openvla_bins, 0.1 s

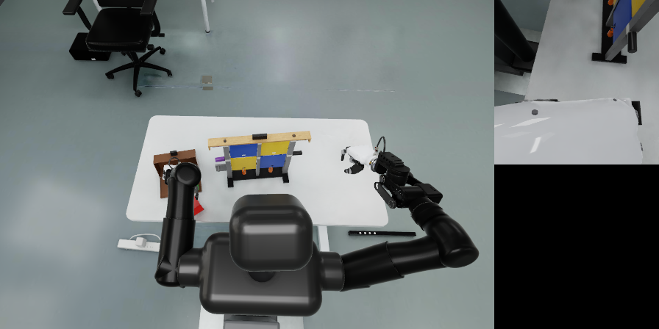R 373 2 1030, -49 42 76, -15 -90 40, 38, tips -54 108 197, -55 181 186, -64 128 153, -84 130 144, -104 131 134. L -320 82 1249, 8 55 83, -33 -77 54, 60, tips 39 112 194, 41 193 191, 56 130 159, 76 134 150, 96 137 141. Camera 1190, -1 -47 -88

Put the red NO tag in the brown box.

128 128 128 128 128 128 109 128 128 128 128 128 128 128 128 128 128 128 128 128 128 128 128 128 129 127 127 134 41 128 128 128 128 128 128 128 128 128 128 128 128 128 128 128
